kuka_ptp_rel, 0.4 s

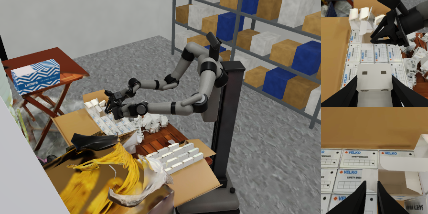R joints -21 -4 -20 -91 10 54 -2, 642 35 262, 73 38 -56, 46 -89 0, 15. L joints -50 57 -42 -89 49 14 -49, 570 183 359, 40 -76 -51, -89 -46 0, 38. Camera 453 1586 1339, -8 -82 -56, -100 9 0

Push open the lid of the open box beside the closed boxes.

R: PTP_REL {A1 -3.83, A2 -0.47, A3 2.56, A4 9.55, A5 -1.74, A6 -6.33, A7 -4.19}
R: GRIP(14.8)
L: PTP_REL {A1 0.07, A2 0.04, A3 -0.13, A4 0.08, A5 -0.05, A6 -0.27, A7 -0.04}
L: GRIP(0.0)
